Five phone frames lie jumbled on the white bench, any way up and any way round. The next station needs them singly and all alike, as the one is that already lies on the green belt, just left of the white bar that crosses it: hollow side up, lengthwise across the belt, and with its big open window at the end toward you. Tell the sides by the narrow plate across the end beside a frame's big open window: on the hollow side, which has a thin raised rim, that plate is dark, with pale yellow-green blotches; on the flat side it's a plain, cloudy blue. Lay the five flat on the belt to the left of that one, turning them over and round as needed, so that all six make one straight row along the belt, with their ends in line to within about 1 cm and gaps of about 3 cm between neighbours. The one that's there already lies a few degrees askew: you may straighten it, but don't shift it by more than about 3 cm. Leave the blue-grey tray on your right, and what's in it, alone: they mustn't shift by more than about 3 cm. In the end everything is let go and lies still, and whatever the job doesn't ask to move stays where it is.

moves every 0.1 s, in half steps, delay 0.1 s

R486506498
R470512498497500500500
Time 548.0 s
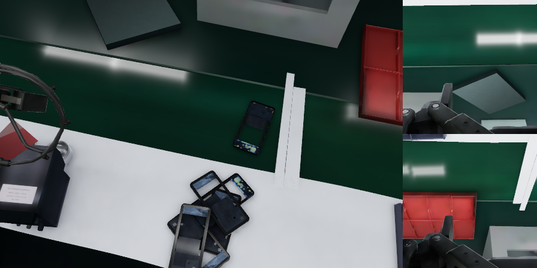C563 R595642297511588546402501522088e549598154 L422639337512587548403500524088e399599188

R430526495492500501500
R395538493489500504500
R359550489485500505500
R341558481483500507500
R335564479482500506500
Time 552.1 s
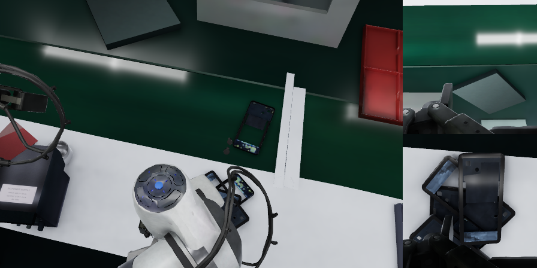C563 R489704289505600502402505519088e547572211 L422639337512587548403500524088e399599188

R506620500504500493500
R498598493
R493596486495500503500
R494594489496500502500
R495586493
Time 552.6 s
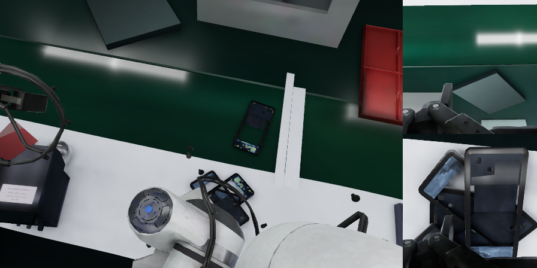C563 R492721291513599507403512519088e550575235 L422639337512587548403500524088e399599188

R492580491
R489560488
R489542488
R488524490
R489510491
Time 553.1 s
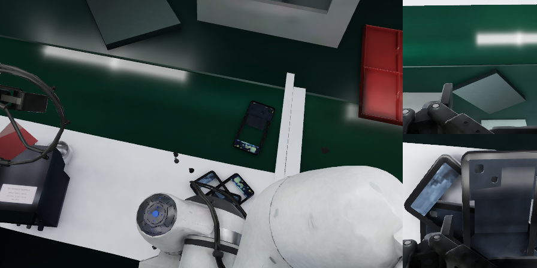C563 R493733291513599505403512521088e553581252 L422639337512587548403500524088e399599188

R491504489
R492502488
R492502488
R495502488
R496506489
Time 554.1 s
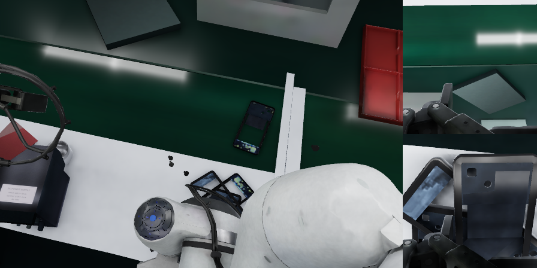C563 R491735291513599506403511519088e551582253 L422639337512587548403500524088e399599188

R504510490
R504508490
R502506491
R502504491
R504504493
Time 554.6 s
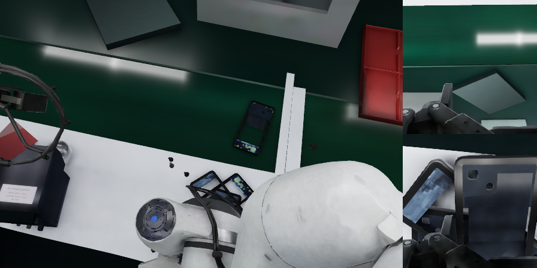C563 R492736291513599506403511519088e551582254 L422639337512587548403500524088e399599188

R504502493
R504502495
hold
hold
hold
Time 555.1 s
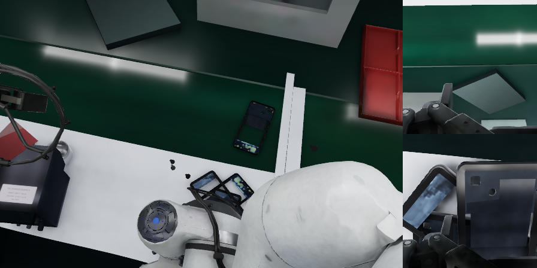C563 R492737289512599505403511519088e551583254 L422639337512587548403500524088e399599188

hold
R500498503501500498460
R500498503501500498460
R500498503501500498460
R500498503501500498460
R499498502500500497460
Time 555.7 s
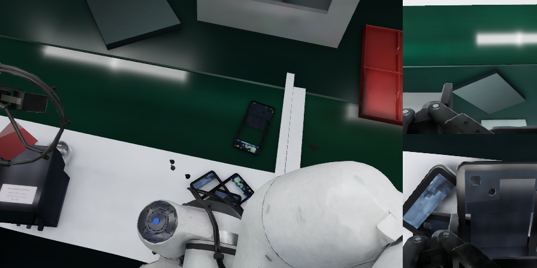C563 R492737289512599505403511519077e551583254 L422639337512587548403500524088e399599188

R502498501500500497460
hold
hold
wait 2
R500494503
R499490502
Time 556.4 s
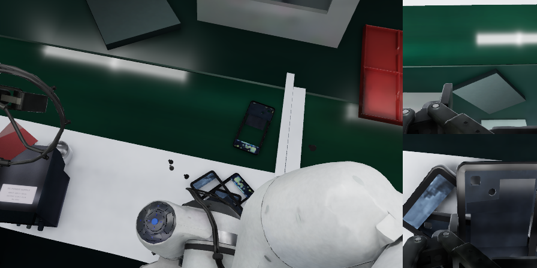C563 R492737289513599506403512519077e551582254 L422639337512587548403500524088e399599188

R497470503500498503490 L506502500497496495500
R500450503500496506490 L511502502495494488500
R508414515503484515490 L527506505485486471500
R523386525505476525490 L542508507477478459500
R548368542513462537490 L557508510466472447500
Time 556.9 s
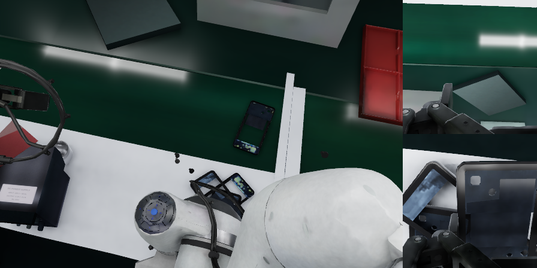C563 R489730290508600502402507517077e551580249 L424640337516587546402507520088e399598189

R573360553524454545490e466446234 L568506514460468439500
R581354565534444553490e479462246 L575504517454466437500
R579336579541436565490e506474267 L575502520452466437500
R573318593551430576490e534482293 L576502519449466440500
R565300602559424588490e557488319 L578500520445468442500
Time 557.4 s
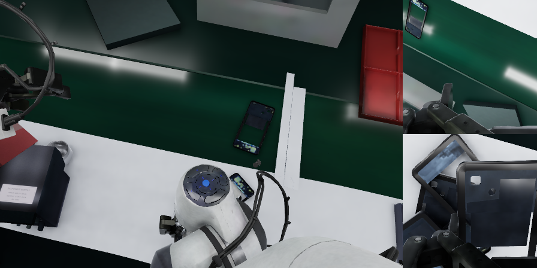C563 R494716295490600502400490500077e550573226 L435643337540586531411544493088e397590197

R560292605565420596490e571492348 L579500519444468443500
R551286606572416603490e581494377 L581498517442470445500
R543284606581416608490e583496405 L581498517438470446500
R536284611589416611490e581496438 L581498517437472448500
R529288616599422612490e573496471 L582498518434474451500
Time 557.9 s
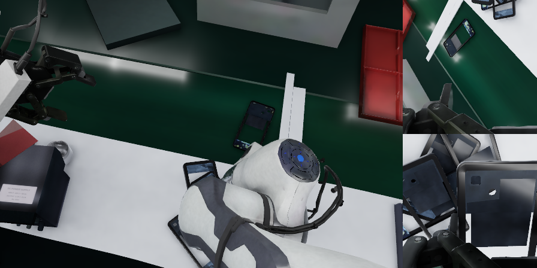C563 R503701305461592507411465472077e554571212 L449646339565575514436564457088e394582211

R524292624606428613490e566496507 L584498520433476452500
R524302634614438610490e558498543 L584498520430478455500
R526316641617448607490e548500579 L585498521429480457500
R529338644618460599490e538504612 L585500521428482458500
R533368645614472591490e529510647 L585500524428486458500
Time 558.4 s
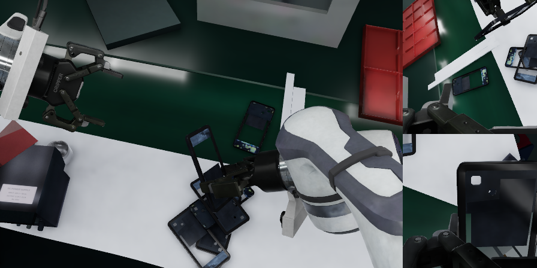C563 R503677315420558514450446432077e562571212 L464647339584554497463553424088e395576228

R533406639605482578490e516518670 L587502522426488460500
R532446631590492565490e509528685 L585502524425490461500
R526488607561500542490 L587504525424494463500
R519512582539504526490 L590504525422498464500
R511516557522504514490 L586506527427502468500
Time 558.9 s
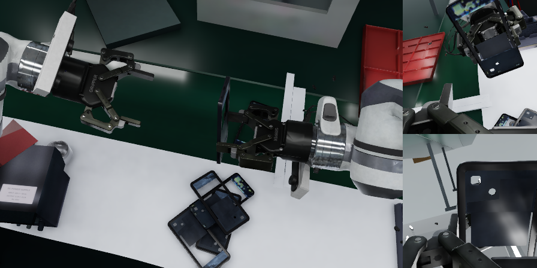C563 R506659332402506520479476405077e565573231 L480648340596525484479518404088e402572248

R511508539513506506490 L580508527431504472500
R516504527509508502490 L563506525447504478500
R517502523506508500490 L547504522461502484500
R517504520504508501490 L527496521477500490500
R517506517504508501490 L514488517487500494500
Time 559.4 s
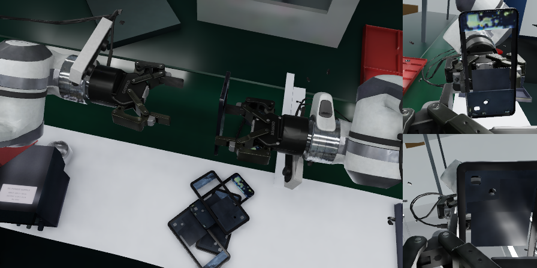C563 R506660336402500519481481404077e565575239 L492651341597503477477487404088e414573266

R515506516503508500490 L507482514493498496500
R512508510 L504480511495498496500
R505510507 L504482511495498496500
R499510502 L503484508495498496500
R496510499 L503488508
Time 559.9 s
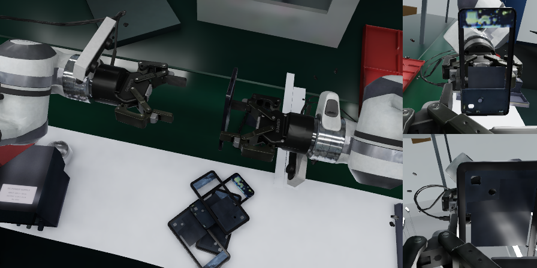C563 R508659338402499522478482404077e565575239 L493650342597501477477484404088e416573268

R496506499 L505492504
R496504499 L503496503
hold
hold
hold
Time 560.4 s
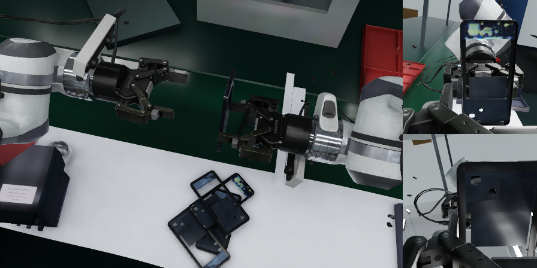C563 R508661338403500522478482404077e565575240 L493649343597500477477483404088e416573268

hold
L511502496
L524502494
L550502488500502500500
L574504482
L588508481
L591512478500502503500
L572512481
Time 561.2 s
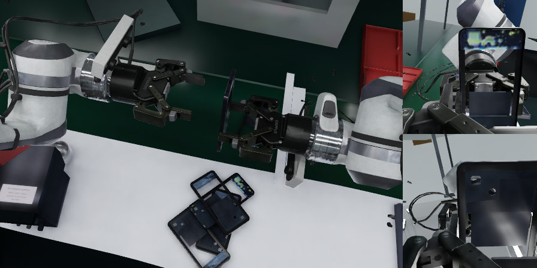C563 R508661338403500522478482404077e565575240 L504647341597498476476483405088e418573268

L553512488
L531512495
L516510500
L509510502
L506510502
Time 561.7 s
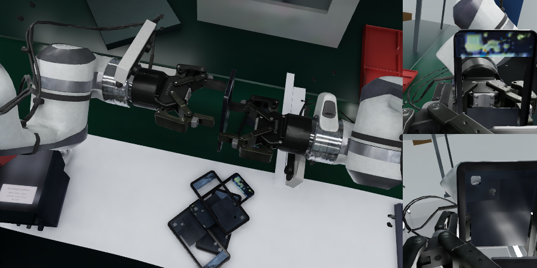C563 R508661338403500522478482404077e565575240 L512648338597497475475482405088e420573268

L506510502
L506510502
L509510502
L510508501
L511504499
L510502498
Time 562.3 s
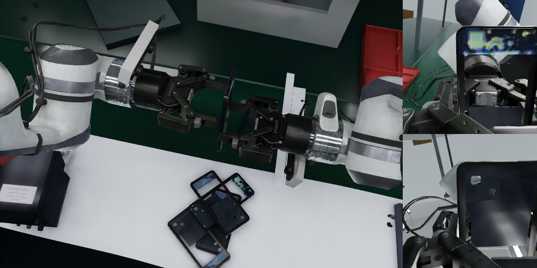C563 R508661338403500522478482404077e565575240 L513649338597499475476482405088e421573267

L508500499
L506500500
hold
hold
hold
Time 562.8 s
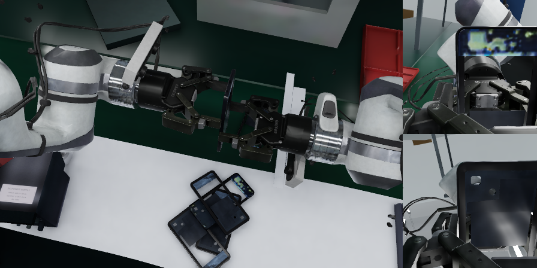C563 R508661338403500522478482404077e565575240 L515649338597499475476482405088e421573267

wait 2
L499500502502500501460
L499500502502500501460
L498498499500500500460
L498498499500500500460
L498500499500500500460
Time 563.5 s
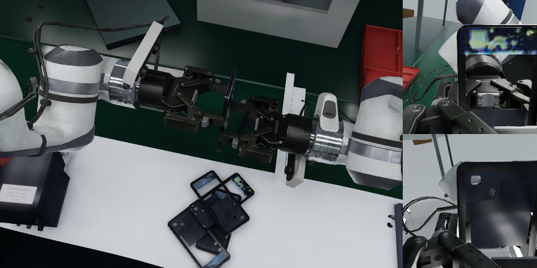C563 R508660338403500523478482404077e565575240 L515649338597499476476482405077e421573267

L498500499500500500460
hold
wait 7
R500500500500500500514
R500500500500500500511
R500500500500500500511
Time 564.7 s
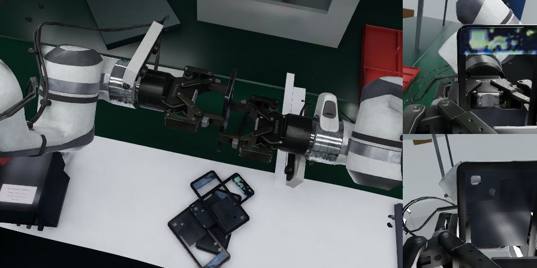C563 R508660338403500523478482404078e565575240 L515649338597499476476482405077e421573267

R500500500500500500509
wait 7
R511500499 L494500500
R521500497 L489500501
R543502490 L479502506504500501490
R563504483498498499500 L468506509507502504490
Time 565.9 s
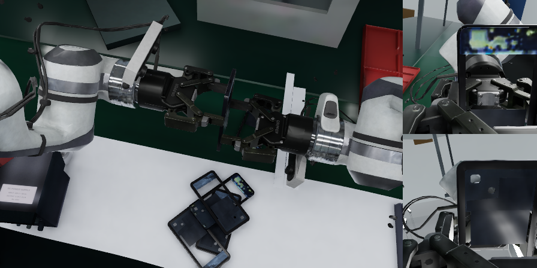C563 R509660338403500523477482404088e566575239 L515649339597499476476482404077e421573267

R570518468491496486500 L466524518521502510490
R571530461484496476500 L465538525535504517490
R552548452472498459500 L475556534551508526490
R536562449464500447500 L485566542563510534490
R517570446459504438500 L492574549571516538490
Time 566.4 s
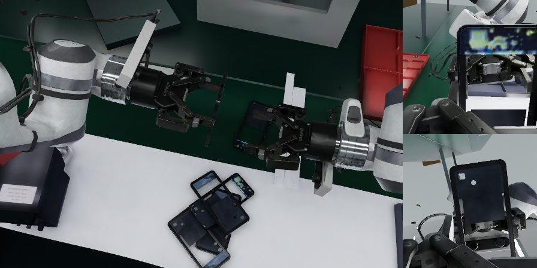C563 R521668335404515524473477406088e567574235 L510656342597512477477496403077e420573268

R506574444457506434500 L501578548572520539490
R495578445457508431500 L505582546571526540490
R491580447458510429500 L506590548571530540490
R487582451461512429500 L506596551568536541490
R486584456462516430500 L505602555565538544490
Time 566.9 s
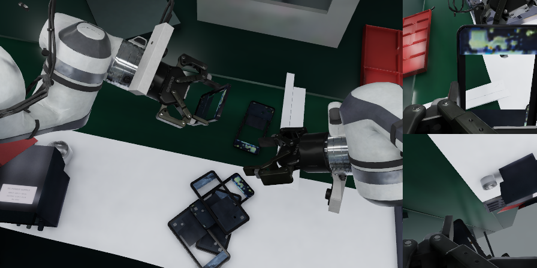C563 R524683326423560519455468417088e565571221 L508669350587545480464531412077e423574268

R481584457465518430500 L504606556563542544490
R479586460467520429500 L504608559561544545490
R471586464469522428500 L504608559556548546490
R468582470473522434500 L504608559553552546490
R470566482481516452500 L505580546538540533490
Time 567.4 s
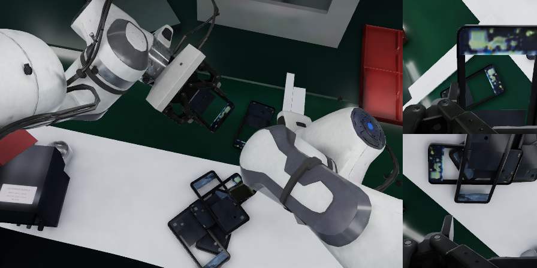C563 R521698318462592509430478432088e559571218 L508686358566574485435546440077e430576272

R472568489483516456500 L503582548535542533490
R477574493483516453500 L498588551537546540490
R477566499483514459500 L496598557540554545490
R469554508487512470500 L503606561537558548490
R477536514490506484500 L504614562535562551490
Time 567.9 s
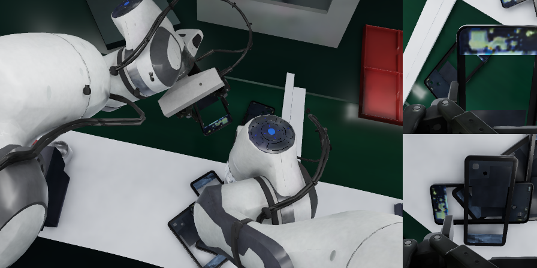C563 R517709312494600504418497442088e555572224 L507700365543590490413539471077e440581277

R487524518492502491500 L503618564532562552490
R494514516492500493500 L502614565528560551490
R497508513494500495500 L499608562523558549490
R495506512494498495500 L496584557516548540490
R495506512493498496500 L492564549512538532490
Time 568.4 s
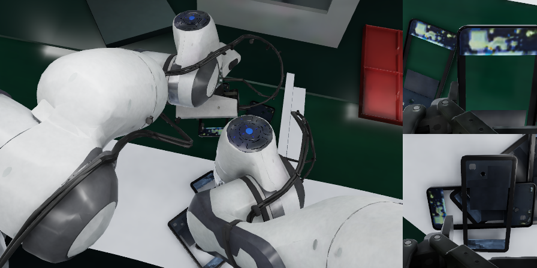C563 R515712313498600502417500445088e555573230 L509719371513599497401513509077e454590284

R494508510494498498500 L489538540507524522490
R495508509 L485520529505516515490
R496508505 L483510522502510513490
R497504500 L483506517502510510490
L484508515501508511490
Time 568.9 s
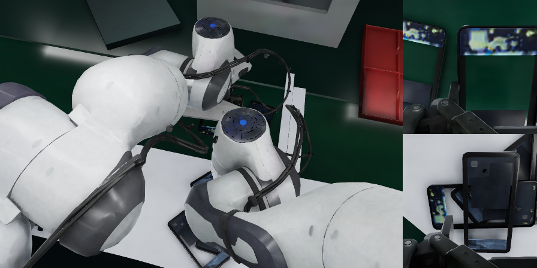C563 R514713314500600499417499444088e554573233 L509724375506600500402506519077e459596286

R500496497 L484508512501508511490
R503496497 L488508511501506508490
R503496497 L493508508500504506490
R503496497 L497508503
R503496497 L499504502
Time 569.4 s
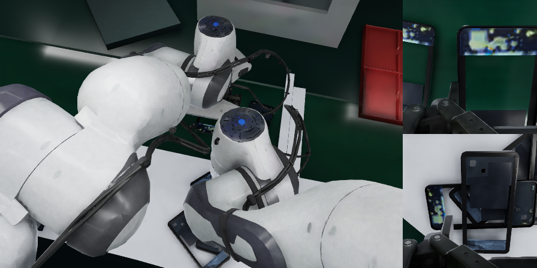C563 R514713314500600499417499444088e554574234 L508725377502600501402501522077e460597286

R503496497
R503496497
R503496497
R503496497
R503496497
R503496497
R504498495
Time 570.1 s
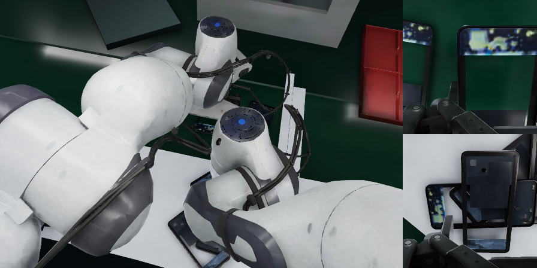C563 R514713315499600499417499444088e554574233 L507725377501600501403501522077e461598287

R504498495
R504500495
R501500496
R501502498
R500502500
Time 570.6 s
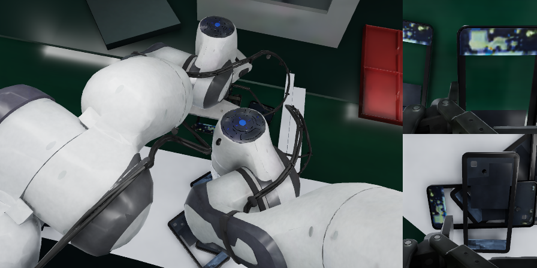C563 R514713314500600499417500444088e554573233 L507725377501600501403501522077e461598287

R500500500
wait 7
L501514496
L504528495
L508550494
L514572496499500502490
L514576502
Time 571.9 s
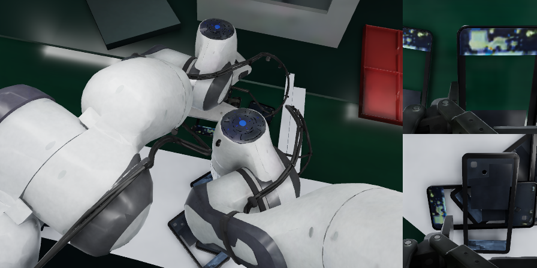C563 R515713314500600499417500444088e554573233 L507727376500600499403500522077e461598287

L515574507
L517556514
L518536519
L520520520504498495490
L520514520504496495490
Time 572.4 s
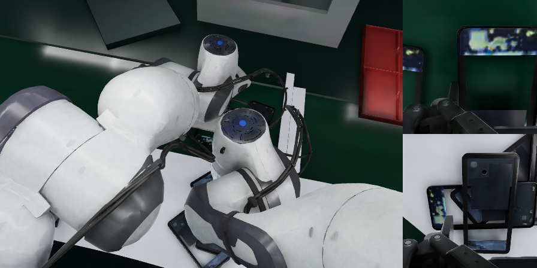C563 R515713314500600499417500444088e554573233 L506736374498600499403498524077e464602289

L520512520504496495490
L518514516
L514518512
L509516505
L504516501
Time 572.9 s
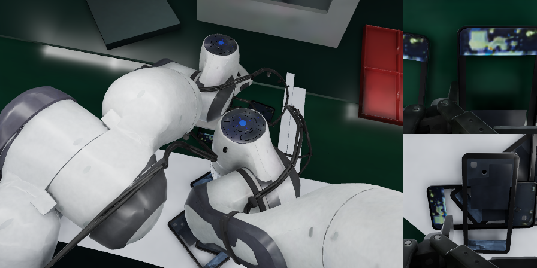C563 R515713314500600499417500444088e554573233 L509738376500600500403500523077e465604290

L503514500
L501510498
L501510498
L500506500
L500504500
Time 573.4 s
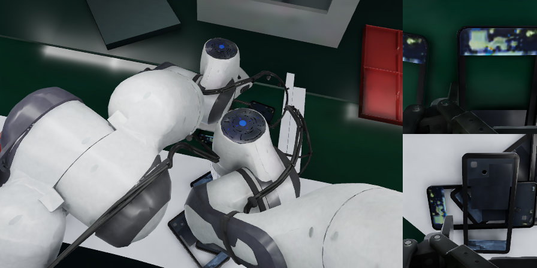C563 R515713314500600499417500444088e554573233 L509740376500600500403500522077e466606291

hold
hold
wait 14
R499512502 L498502496500502500514
R499522502496500502500 L498502496500502500512
R497548503492500503500 L498494496500502500512
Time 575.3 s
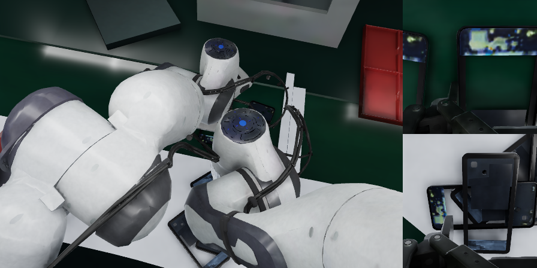C563 R515713314500600499417500444088e554574233 L509741377500600501402500522079e466606291

R495576503488500505500 L498486496500500500507
R492598506485498508500 L493458496498496496500
R486610509485498508500 L485432495498492493500
R484598512488500508500 L464394493493478483500
R483584514490500505500 L439366484490466475500
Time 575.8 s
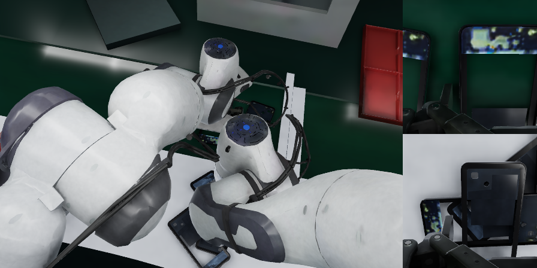C563 R516723313498600494417495444088e554576241 L510739377502600501402502520088e464604291

R484560515495498503500 L410342472482452466500
R485542514 L392332462477444459500
R488528514 L385330453471440457500
R492520512 L384334447468440454500
R494516510 L390344444464440456500
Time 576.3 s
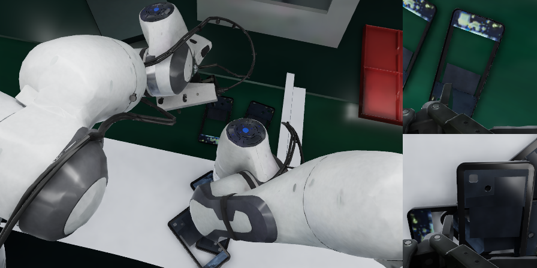C563 R514730313496599491417492445088e554580250 L495715378525597496404524486088e447589286

R495516512 L396352446461440456500
R495516512 L401360449457442458500
R495516512 L404366451454444458500
R495520509 L412378455453450459500
R495520506 L419388459455454461500
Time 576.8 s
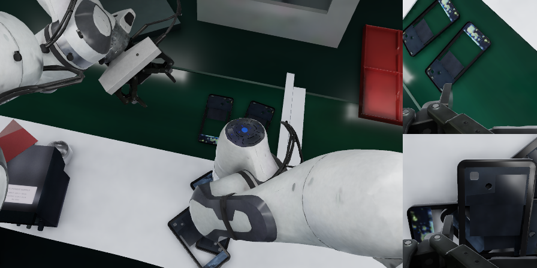C563 R514731314496600491418492444088e554580250 L474692373553584488426538444088e427577278

R497520503 L439410466462466470500
R499518502 L460430470472476478500
R499512502 L484452476482486487500
R498510499 L500466479489492491500
R497506500 L507472480492496493500
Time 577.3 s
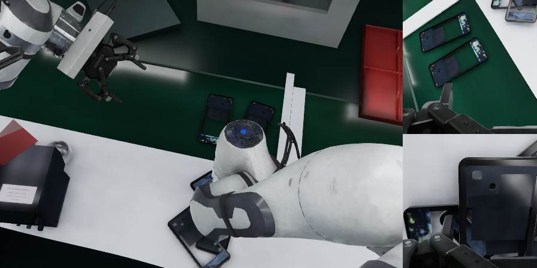C563 R514734314496599491418491443088e553582253 L463681370567573486445536425088e420575274

L507474480494498495500
L506474481494500495500
L504474483497500495500
L502476486
L499482489
